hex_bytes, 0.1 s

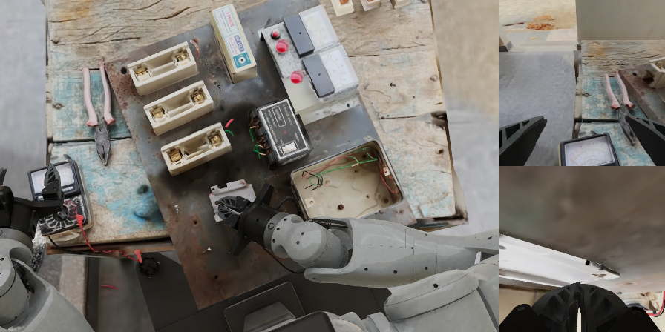R -59 1175 137, -69 62 37, -48 0 -88, 2. L -399 1042 180, -8 57 82, 100 1 10, 79. Camera 1218, 0 98 18, 100 0 0

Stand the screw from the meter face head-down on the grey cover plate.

7EB7FC8038007F5805D12800800800800800800000
